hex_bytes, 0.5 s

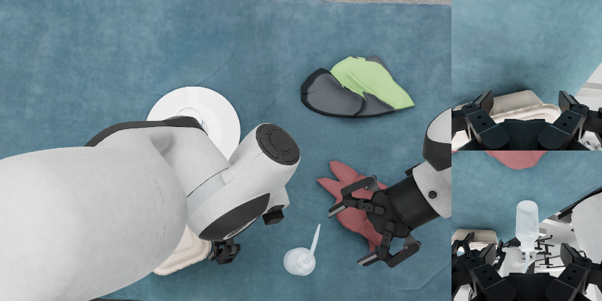R 209 761 46, -68 63 -39, 50 0 -87, 85. L -35 846 58, -32 90 -30, 28 -21 -94, 85. Camera 889, 0 97 25, 100 0 0

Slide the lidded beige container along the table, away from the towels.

80080080080080080000051277891D934757AF0005
